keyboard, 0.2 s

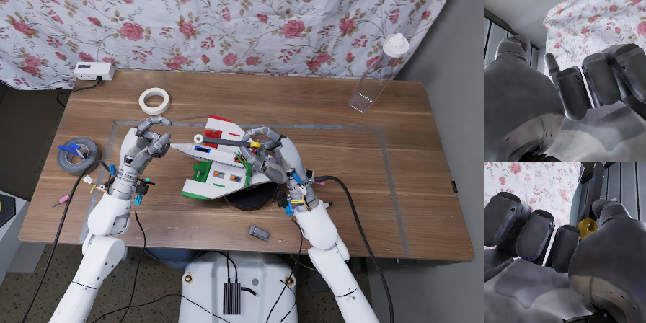R 9 546 303, -96 -29 7, -12 15 -98, 7, tips -33 -159 228, -31 -172 229, -13 -144 135, 8 -147 132, 28 -154 129. L -168 577 357, 92 -39 9, -4 13 99, 26, tips -59 148 224, -59 182 225, -25 147 126, -5 154 128, 13 161 121. Camera 947, 1 90 43, 100 -1 0

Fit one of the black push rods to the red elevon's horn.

R> d2 r7 s8 k4 j8 x7 L> d43 r8 s30 i3 e5 l8 z3
